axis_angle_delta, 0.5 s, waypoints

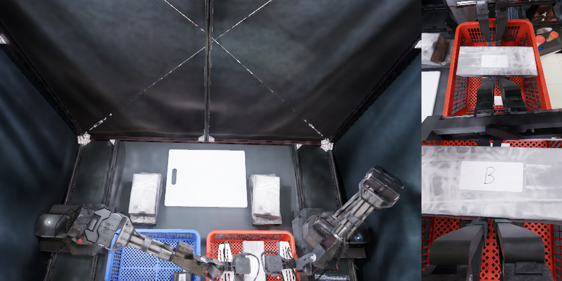R -137 -234 114, -5 55 -84, 100 5 -2, 0. L -142 -137 117, 3 -67 -74, -100 -6 2, 0. Camera -211 -1 1255, 46 -2 -89, 1 -100 3

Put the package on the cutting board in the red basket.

right position: 0.2 0.4 -3.6; rotation: 0.58 -0.31 0.75 1.3
left position: 0.6 -0.2 -3.8; rotation: 0.71 -0.70 -0.05 0.5; gripper: 0.1
